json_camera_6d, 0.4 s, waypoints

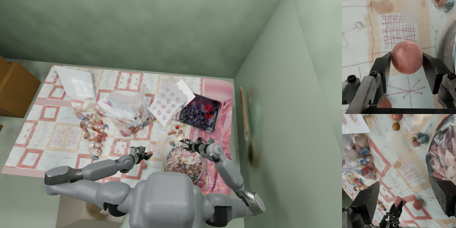R 85 226 1241, -60 1 80, 47 81 35, 68. L -169 313 1313, 38 2 92, 92 12 -38, 39. Camera 1435, 2 -41 -91
{"right": {"position": [0.085, 0.226, 1.241], "rotation": [0.642, -0.587, 0.493, 0.471, 0.810, 0.351], "gripper": 0.068}, "left": {"position": [-0.169, 0.313, 1.313], "rotation": [0.116, -0.993, -0.026, 0.916, 0.117, -0.384], "gripper": 0.039}}

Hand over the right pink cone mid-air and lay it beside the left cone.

{"right": {"position": [0.153, 0.231, 1.234], "rotation": [0.574, -0.722, 0.386, 0.595, 0.692, 0.409], "gripper": 0.068}, "left": {"position": [-0.208, 0.349, 1.333], "rotation": [0.281, -0.945, 0.166, 0.947, 0.245, -0.210], "gripper": 0.000}}
